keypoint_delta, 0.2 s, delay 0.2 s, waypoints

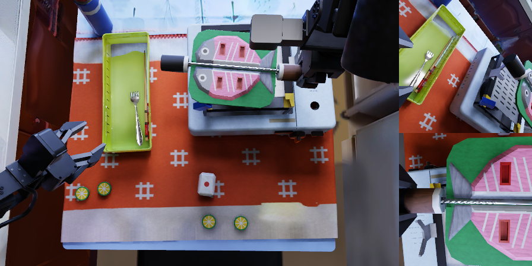R 188 612 231, -1 100 1, 8 -1 100, 30. L -231 650 113, 45 68 58, 65 19 -74, 49. Camera 843, -2 98 19, 100 2 0

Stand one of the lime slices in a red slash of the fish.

R529501544503500530496500470 L505533457495481540469479525
